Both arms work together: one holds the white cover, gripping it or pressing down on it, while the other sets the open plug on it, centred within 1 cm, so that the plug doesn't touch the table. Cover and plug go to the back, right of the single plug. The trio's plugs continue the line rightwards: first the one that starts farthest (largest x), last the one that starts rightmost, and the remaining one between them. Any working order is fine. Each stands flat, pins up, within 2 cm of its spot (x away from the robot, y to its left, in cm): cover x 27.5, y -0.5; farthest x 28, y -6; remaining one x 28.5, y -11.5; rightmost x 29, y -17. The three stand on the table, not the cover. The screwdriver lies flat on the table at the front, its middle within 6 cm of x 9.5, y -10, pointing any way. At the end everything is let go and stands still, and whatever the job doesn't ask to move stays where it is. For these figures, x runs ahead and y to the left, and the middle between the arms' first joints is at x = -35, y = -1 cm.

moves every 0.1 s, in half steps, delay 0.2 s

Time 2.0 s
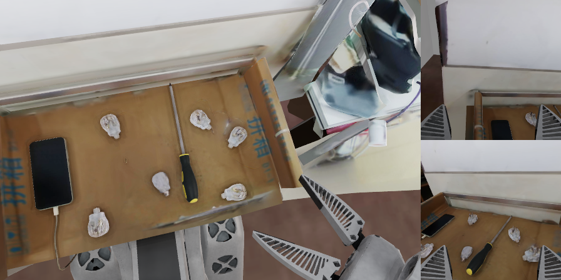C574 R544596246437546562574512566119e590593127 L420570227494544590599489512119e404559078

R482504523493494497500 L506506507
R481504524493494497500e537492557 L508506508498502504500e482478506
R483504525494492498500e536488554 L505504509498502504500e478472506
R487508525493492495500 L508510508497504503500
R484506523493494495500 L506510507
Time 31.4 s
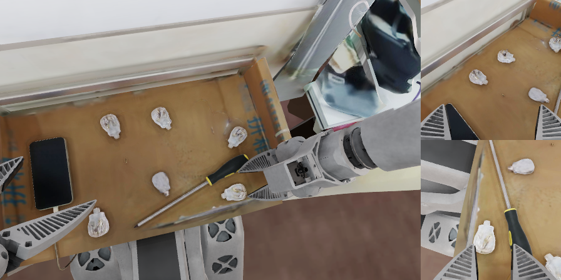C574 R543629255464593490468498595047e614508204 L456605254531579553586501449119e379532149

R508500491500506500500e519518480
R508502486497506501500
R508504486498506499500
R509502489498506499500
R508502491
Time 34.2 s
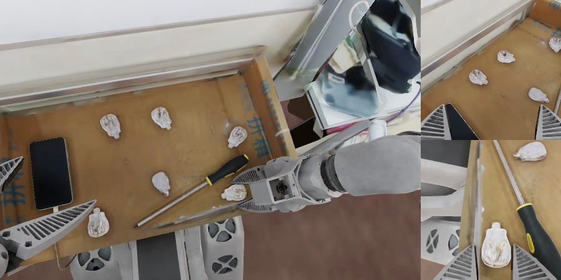C574 R541643250464593492476499597043e616517202 L456605254531579553586501449119e379532149

R496498505502500501493
R497498503502500501493
R499498502500500500493
R501498503500500500493
R500500500500500500495
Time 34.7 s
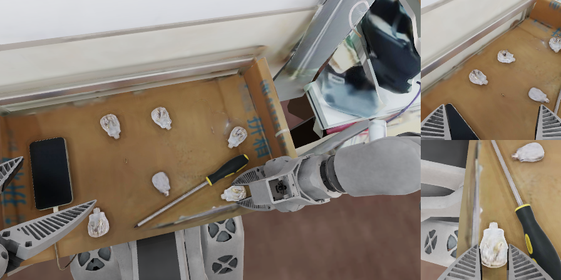C574 R541642250463593493476498597035e616517202 L456605254531579553586501449119e379532149

R501500498500500500507
R501478498
R500458500
R502450501
R503448499
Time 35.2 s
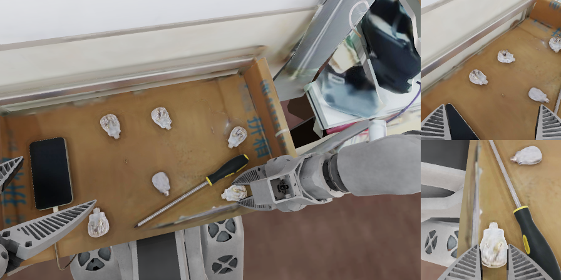C574 R541638251463593493475498597034e617516201 L456605254531579553586501449119e379532149

R501470498
R500490500
R502500496
R501500494
R500502496
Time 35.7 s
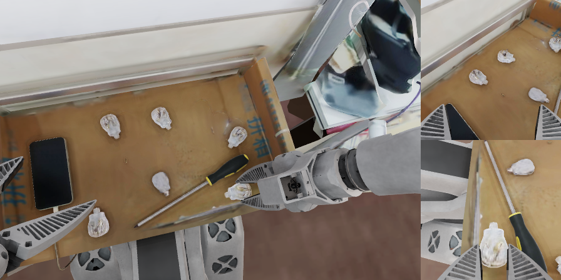C574 R541631251463593493475497597034e618513199 L456605254531579553586501449119e379532149

R501502494
R502502496
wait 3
R485502524500514500500
R468502549500528500500
R472502545500522500500
R474506541501522498500
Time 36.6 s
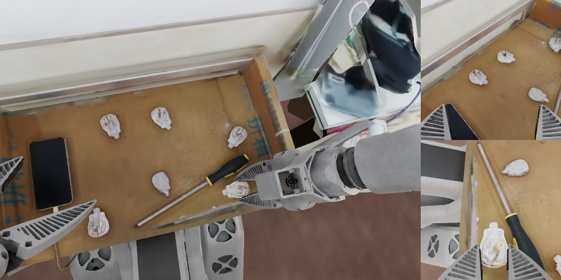C574 R537631256462592497486498599034e616513201 L456605254531579553586501449119e379532149

R465504557503528499500
R473506543501520498500
R474508541501522498500e477520523
R464504554500530500500e470524529
R478510536498522499500
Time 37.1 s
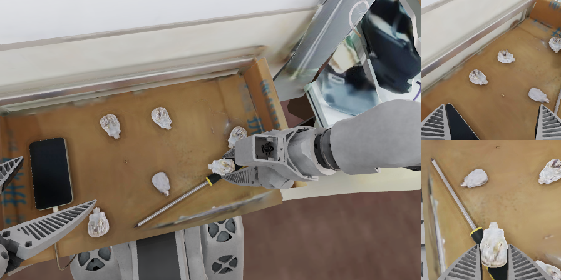C574 R529631267462592505507497600034e610515208 L456605254531579553586501449119e379532149

R477510540501522498500
R463504556500530500500
R473504543501522498500
R474508541501522498500
R462504553500528500500
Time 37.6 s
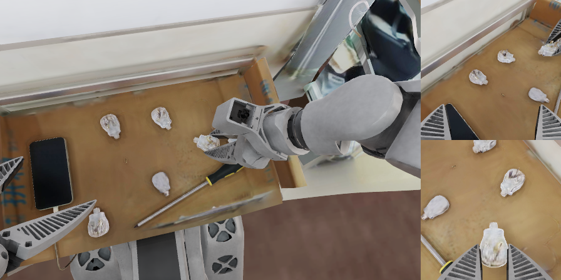C574 R522632278465593513531498595034e602518215 L456605254531579553586501449119e379532149

R471504542501520498500
R472508540501522498500e463530521
R466504549500526500500e456534521
R476514536498522499500
R483522525501514498500
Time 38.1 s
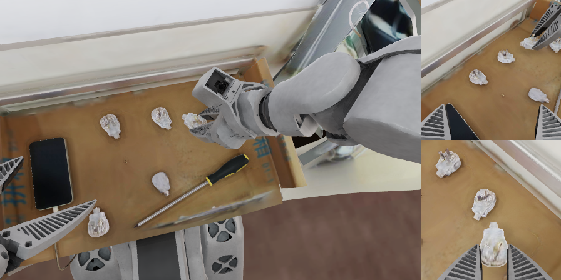C574 R514632291468592521552498585034e593523220 L456605254531579553586501449119e379532149

R484526522501510498500
R485526515500508500500
R486520513502506501500
R486514512502506501500
R486508512
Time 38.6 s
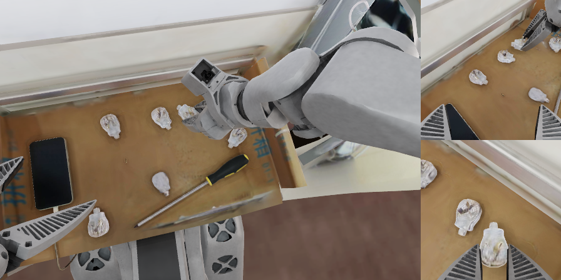C574 R512638295472593524560498580034e586528223 L456605254531579553586501449119e379532149

R490508509
R491508507
R491508505
R494506504
R496506505
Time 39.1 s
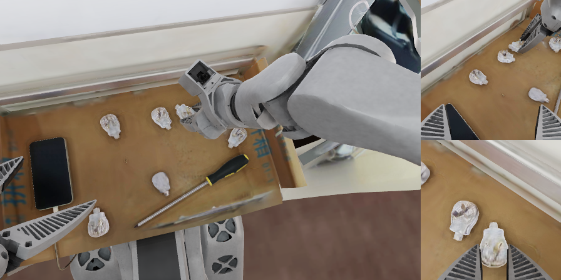C574 R510641296472593524562498579034e585530223 L456605254531579553586501449119e379532149

R497506507
R497502507502500501514
R496500505502500501512
R496500505502500501507
R496498505
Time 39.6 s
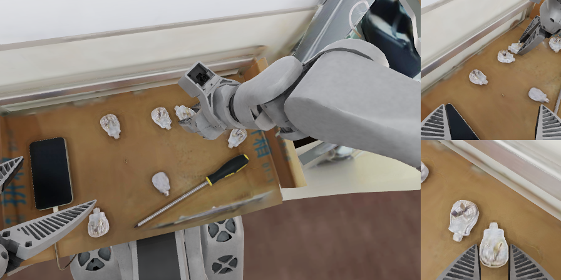C574 R510642296472593524562498578045e584531223 L456605254531579553586501449119e379532149

R496498505
R497498503
hold
hold
hold
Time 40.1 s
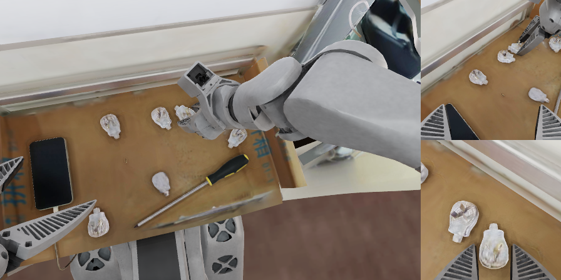C574 R510642296472593525562498578045e586530223 L456605254531579553586501449119e379532149

hold
R512462492
R525426482
R545422476500512500500
R562436472498522499500
R572470468497528497507
R571490471499532497507e559514464
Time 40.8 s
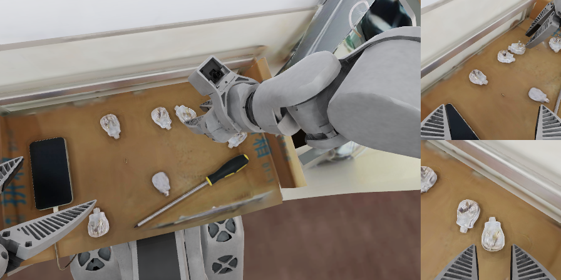C574 R517630291474593527568498574045e594525220 L456605254531579553586501449119e379532149

R551500478498524499500e542520472
R555514469496524500505
R554510471496526498505
R550508475498524499500
R529506484498512499500
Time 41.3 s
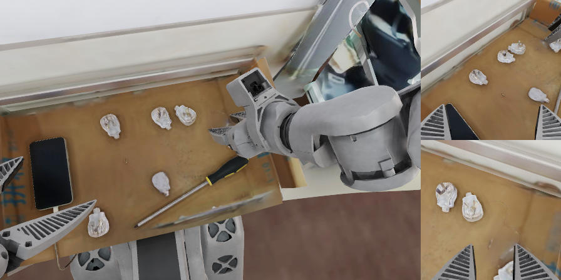C574 R532628285483593532584497553054e606526212 L456605254531579553586501449119e379532149

R523504486497510501505
R524504484497512501505
R525504487498514499500
R520502489498510499500
R515502491498508499500
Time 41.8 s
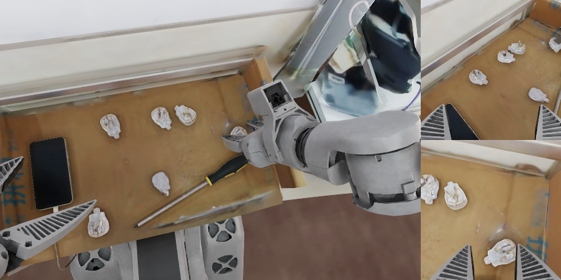C574 R538629283487594533589497545058e610527208 L456605254531579553586501449119e379532149

R514502493497508501500
R512502492
R512502492500504500500
R509502493500506500500
R508502492498506499500
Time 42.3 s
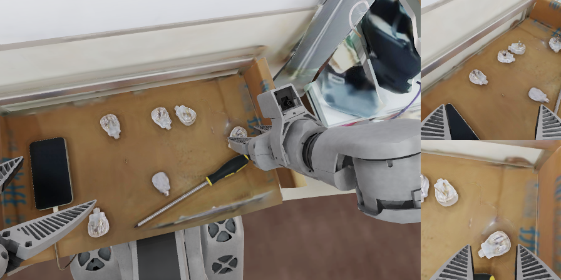C574 R541630281488594533592497540058e612528206 L456605254531579553586501449119e379532149

R508502492
R502502494
R502502496
R502502496
R502502496
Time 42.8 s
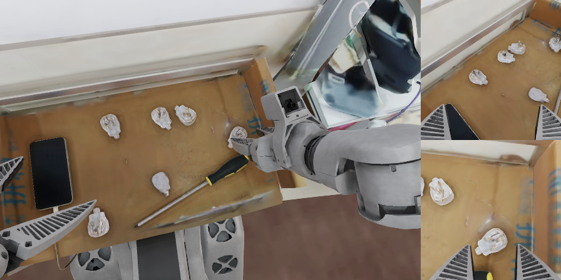C574 R543630281490594533592497538058e613528206 L456605254531579553586501449119e379532149

R502502496
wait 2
R497520503
R493538510
R494550515
R495552513
R496542509
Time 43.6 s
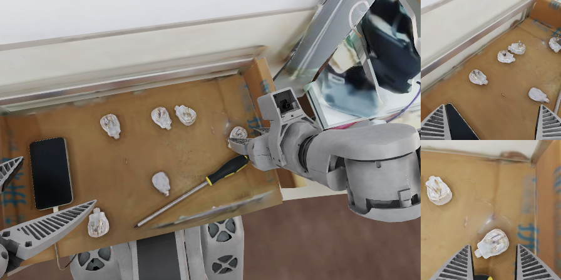C574 R542635282489594533593498537058e611529207 L456605254531579553586501449119e379532149

R495530507
R498518506
R499512502
R501506503
R501504503
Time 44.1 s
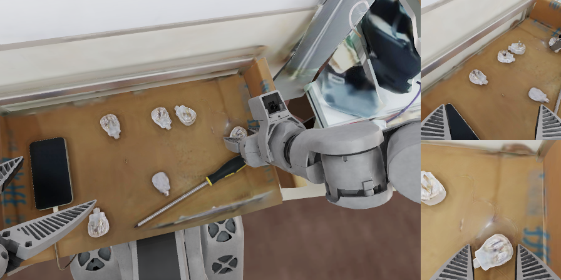C574 R541641284489594532593498537058e609532209 L456605254531579553586501449119e379532149

R502504501500500500495
R500504500500500500495
R500504500500500500493
R501502503502500501493
R499500502502500501493
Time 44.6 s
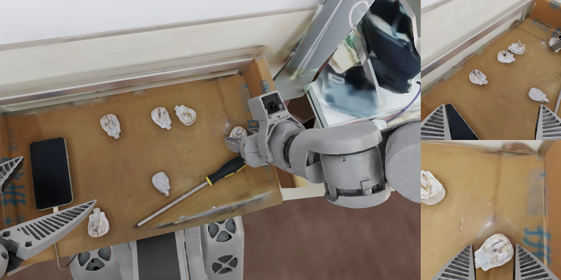C574 R541642284489594532593498537051e609532209 L456605254531579553586501449119e379532149

R499500497500500500493
R501500498500500500495
R501500498500500500495
R500470500500500500507
R500440500
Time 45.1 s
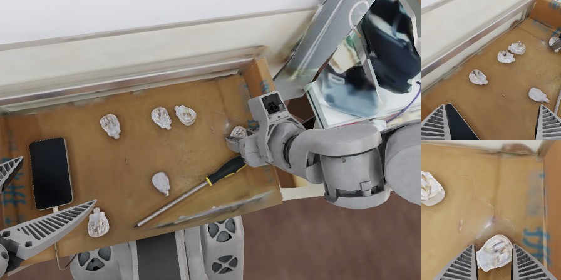C574 R541641284489594533593498537047e609532208 L456605254531579553586501449119e379532149

R498450504
R498478506e501502498
R497494501e500508500
R502502494
hold
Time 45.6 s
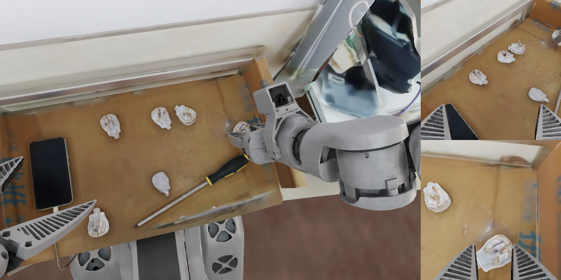C574 R541635284489594533593498537047e610530208 L456605254531579553586501449119e379532149

hold
hold
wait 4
R486500512500484500500
R474500521500470500500
R471498527500466500500
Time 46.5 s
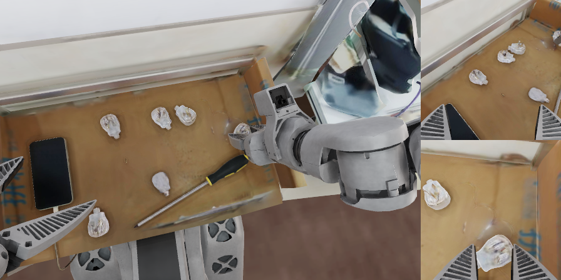C574 R540635285487594532591498541047e609530209 L456605254531579553586501449119e379532149

R470498524500464500500
R470500524500464500500
R469500526500464500500
R469498526500466500500
R471502522499466497500
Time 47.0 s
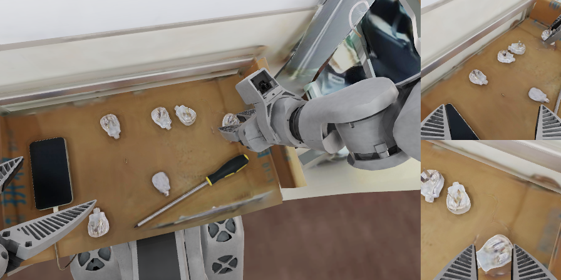C574 R533634292477594527573498569047e602529215 L456605254531579553586501449119e379532149

R470502524499464497500
R465498526500464500500e461508520
R464500528502464501500e462512519
R467510521499464502500
R480508511499478502500
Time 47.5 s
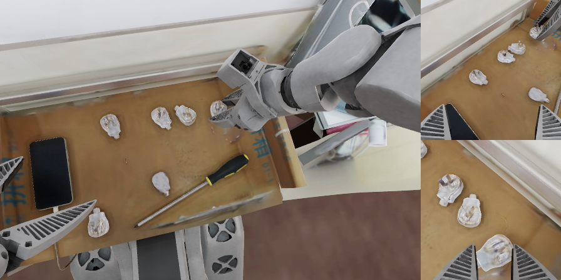C574 R526634298471594518547497588047e592529220 L456605254531579553586501449119e379532149

R483514508500486500500
R489524506501486498500
R487524505500484500500
R490520504498486499500
R495516502498492499500
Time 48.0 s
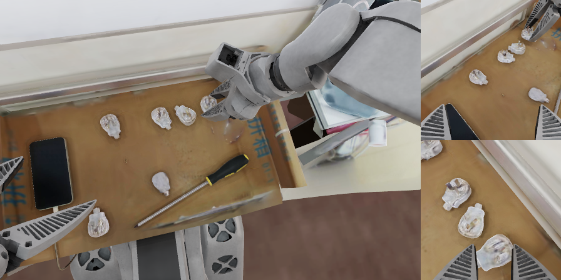C574 R522637302468594513532498595047e585531223 L456605254531579553586501449119e379532149

R496516498
R502518496
R502518496
R502516496
R503514497
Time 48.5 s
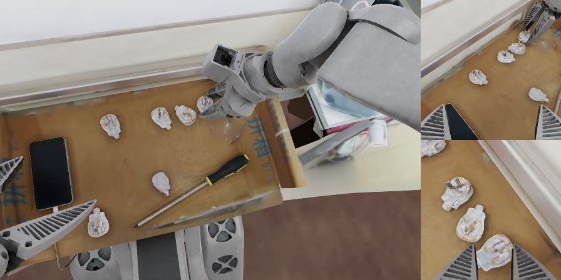C574 R521639302467594512530498595047e583533223 L456605254531579553586501449119e379532149

R503514499
R503510499501498498514
R503508499501498498513
R503506499500498500508
R503506499
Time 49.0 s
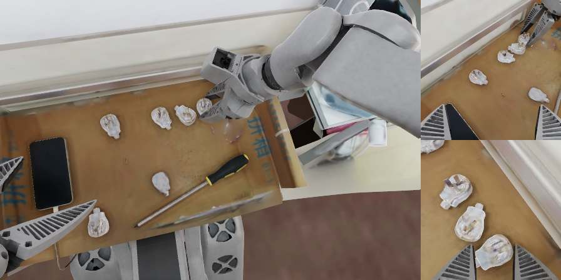C574 R521641302467594512530498596058e582534223 L456605254531579553586501449119e379532149

R503506497
R503506497
R502504496
hold
hold
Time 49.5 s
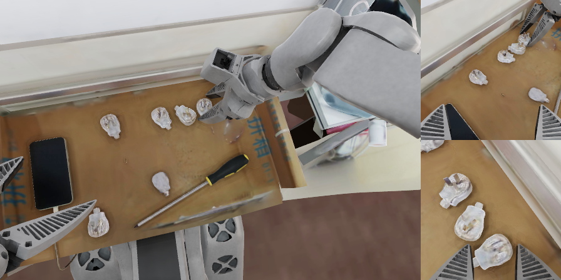C574 R521641302467594512529498596058e583534223 L456605254531579553586501449119e379532149

hold
R505490498 L500504496500504500489
R508478497 L501508492497508501489
R511468500 L501514487495510502500
R513466501 L499512491497510503500
R513466501 L501512492497510501500
R513468501 L502512490497510501500e499484502
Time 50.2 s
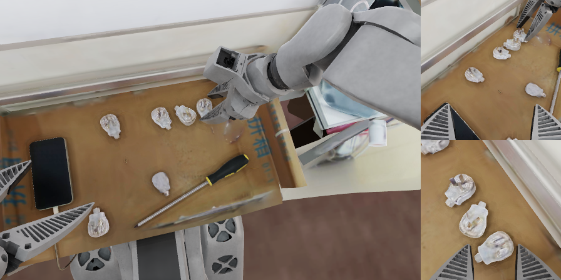C574 R523636301467594511528498596058e586531223 L456607252535580549582500442107e379532149

R511472500 L500512489497508503500e499482502
R504476491503498503500 L497502497498508504488
R499478482503496508500 L499508493498510504488
R497478481504496510500 L501514487497512503495
R495478481504494510500 L502514486497514503500
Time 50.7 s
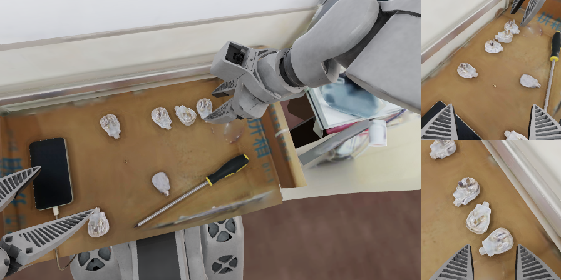C574 R524631298465593511527498596058e591528221 L456610250537582545577500436094e379530150

R495480481502494510500 L501512487497512503500
R493488482504494510500 L501512487497510503489
R489496480504494510500 L502512490497512503489e499484508
R487500479503494512500 L502510490498512504495e501482509
R488504477502494512500e526522479 L497498501501510503500
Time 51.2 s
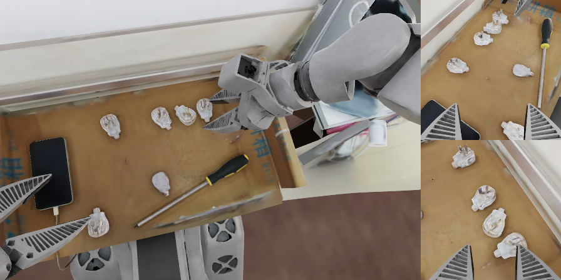C574 R521629292454588512520498598058e600529216 L457615245539584536568499427083e379529151

R489504476502494512500e524524480 L501506494498510504500
R487506475502494512500 L501508494498510504500
R488502477502494510500 L501508492498510504488
R485500479502492512500 L504508491499510502488
R485500479502492512500 L506508492499512502495
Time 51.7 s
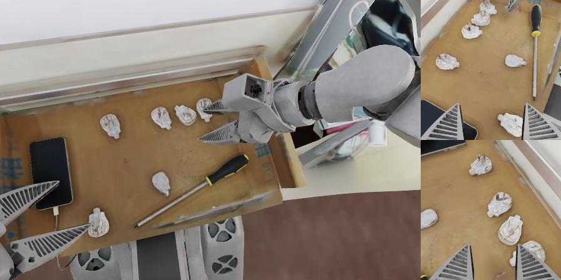C574 R518630286447584510515498599058e605532212 L457617244540586532562500422076e379528153

R486502477502494512500 L504510491498512504500
R485502474502494512500 L503508493498510504500
R487504479502494512500 L505506493499510502500
R487504479502494512500 L505506493499510502489
R489504476502492512500 L503508493498510504489
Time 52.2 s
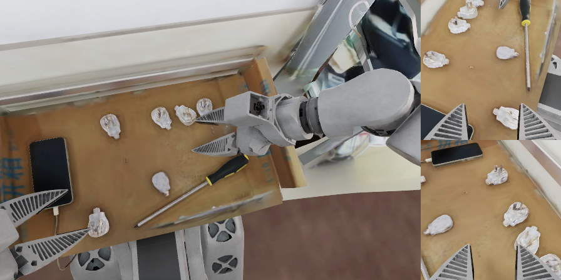C574 R514631281438578507509498600058e609535208 L457620241540588526554500416070e379528155

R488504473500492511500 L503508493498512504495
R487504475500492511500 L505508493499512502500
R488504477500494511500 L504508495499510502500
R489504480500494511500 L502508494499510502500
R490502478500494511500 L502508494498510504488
